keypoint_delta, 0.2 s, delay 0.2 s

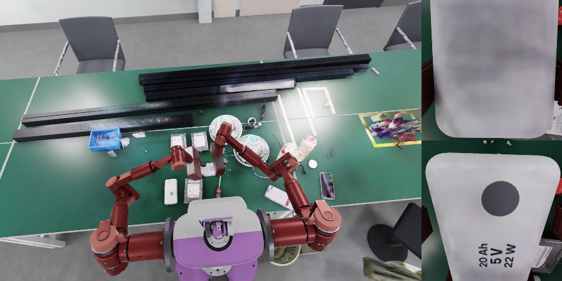R 10 1183 505, -7 100 -2, 18 -1 -98, 92. L -67 1192 494, 35 94 4, 13 -1 -99, 73. Camera 1300, -1 87 50, 100 1 0

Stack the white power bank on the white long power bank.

R529459493480500491520500502 L500497500494500542506499461
